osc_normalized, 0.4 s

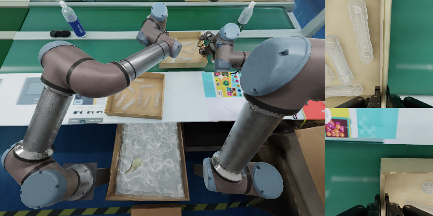R 710 -322 60, 43 1 -90, -2 100 0, 9. L 844 -21 60, 43 1 -90, -2 100 0, 9. Camera 69 -8 777, 36 -3 -93, -3 -100 2

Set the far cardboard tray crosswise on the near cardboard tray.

[-0.072, 0.068, 0.188, 0.000, 0.000, 0.000, 1.00, -0.074, 0.064, 0.191, 0.000, 0.000, 0.000, 1.00]
